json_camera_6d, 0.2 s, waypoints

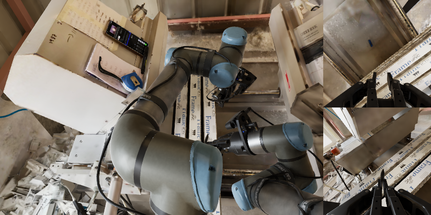R 159 132 895, -64 17 75, 63 -42 65, 7. L 245 -23 1034, 8 65 76, -70 58 -42, 30. Camera 1060, -13 -62 -78
{"right": {"position": [0.159, 0.132, 0.895], "rotation": [-0.428, -0.889, -0.162, 0.635, -0.423, 0.647], "gripper": 0.007}, "left": {"position": [0.245, -0.023, 1.034], "rotation": [0.711, 0.498, -0.496, -0.699, 0.578, -0.422], "gripper": 0.030}}

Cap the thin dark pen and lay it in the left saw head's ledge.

{"right": {"position": [0.160, 0.132, 0.893], "rotation": [-0.475, -0.853, -0.218, 0.596, -0.494, 0.633], "gripper": 0.000}, "left": {"position": [0.253, -0.013, 1.041], "rotation": [0.726, 0.472, -0.501, -0.682, 0.589, -0.434], "gripper": 0.030}}
